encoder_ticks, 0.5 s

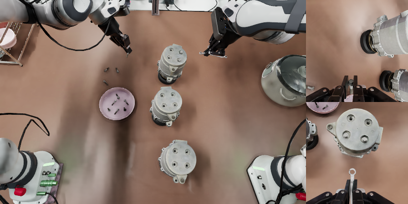R joints 31 1 -6 -129 29 138 -87, 486 -225 224, 3 37 -93, 100 1 3, 7. L joints 15 35 -49 -104 -10 130 15, 532 137 172, -23 -50 -83, -51 -67 54, 13. Camera -2 20 838, 37 -1 -93, 2 -100 2
2403,2057,1984,577,2379,3618,1056,7,2221,2444,1495,859,1930,3524,2219,13

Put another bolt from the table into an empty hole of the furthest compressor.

2403,2057,1984,577,2379,3618,1056,0,2340,2567,1274,815,1868,3663,2698,0
